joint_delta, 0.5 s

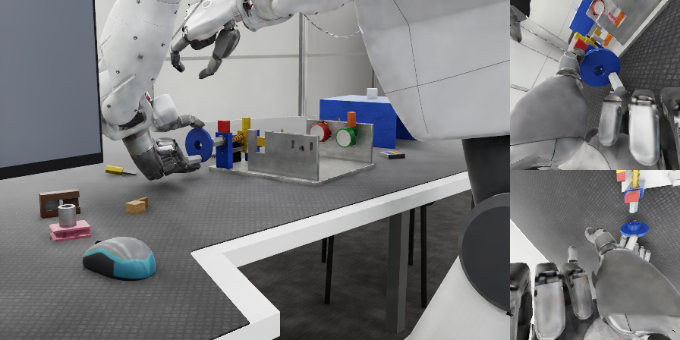R joints 89 -11 -6 82 -128 29 -24, 538 103 201, 55 -16 -82, -70 -63 -34, 30, tips -52 -77 196, -49 -115 196, -28 -79 94, -8 -80 88, 11 -86 81. L joints 98 -26 -74 56 40 42 -9, 461 158 67, -25 -97 -7, 9 5 -99, 62, tips -57 64 193, -58 142 194, -26 85 90, -5 87 85, 13 92 75. Camera -397 926 251, 67 -72 -20, -73 -68 0

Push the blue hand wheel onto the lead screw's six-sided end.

R499500502500499500501501t500500500i500500500m500500500 L484493539490494493483487i500501500
